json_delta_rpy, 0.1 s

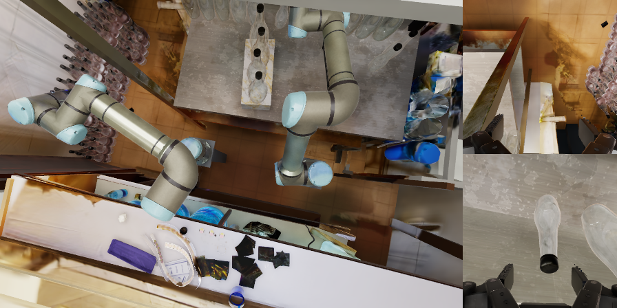R 799 -31 261, 56 12 -82, -20 98 0, 70. L 156 690 429, 49 -1 -87, 3 100 0, 88. Camera -26 -5 1282, 4 11 -99, 19 -98 -10

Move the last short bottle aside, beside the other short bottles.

{"right": {"position": {"x": -0.4, "y": -1.3, "z": -0.3}}}
